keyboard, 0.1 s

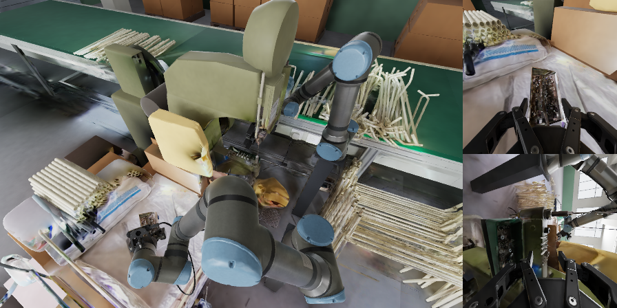R 80 804 748, -49 41 -77, -21 -91 -35, 59. L -364 921 334, -28 67 69, 93 0 38, 75. Camera 984, 0 76 65, 100 0 0

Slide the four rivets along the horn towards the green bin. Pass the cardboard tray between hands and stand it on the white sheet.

L> a5 f10 x40
